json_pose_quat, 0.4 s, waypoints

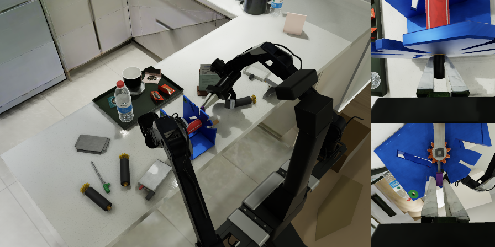R 436 -88 116, -7 96 -29, -88 7 46, 11. L 426 92 68, 19 -66 -73, -95 6 -30, 17. Camera -235 649 1148, 48 -45 -75, -69 -73 0
{"right": {"position": [0.436, -0.088, 0.116], "rotation": [0.285, -0.433, 0.675, 0.525], "gripper": 0.011}, "left": {"position": [0.426, 0.092, 0.068], "rotation": [0.149, 0.598, -0.711, 0.338], "gripper": 0.017}}

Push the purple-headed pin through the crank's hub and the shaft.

{"right": {"position": [0.432, -0.087, 0.110], "rotation": [0.299, -0.444, 0.669, 0.516], "gripper": 0.000}, "left": {"position": [0.425, 0.090, 0.068], "rotation": [0.150, 0.597, -0.711, 0.340], "gripper": 0.002}}
